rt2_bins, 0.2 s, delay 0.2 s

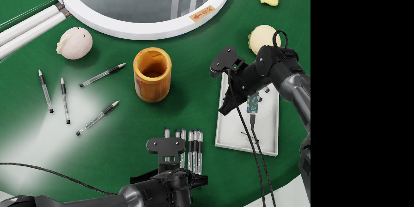R 427 -211 71, 18 19 -97, -79 62 -2, 25. L 229 -50 38, 37 -1 -93, -2 100 -2, 5. Camera 7 -9 850, 45 -1 -89, 0 -100 2

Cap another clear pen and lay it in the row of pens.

0 128 128 128 128 128 128 176 128 128 128 128 128 128 255
